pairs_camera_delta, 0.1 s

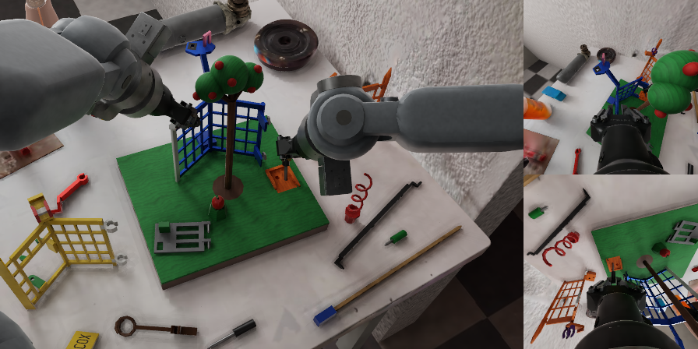R 46 -35 976, -22 11 97, -97 8 -23, 13. L -117 -93 898, 28 12 95, 81 50 -30, 24. Camera 845, 8 -58 -81

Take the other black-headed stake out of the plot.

R: position x=+1 y=-7 z=-4 rotation rx=+0.1 ry=+0.1 rz=-0.1 grip=-13 | L: position x=+0 y=+0 z=+0 rotation rx=-0.1 ry=+0.1 rz=+0.0 grip=+1
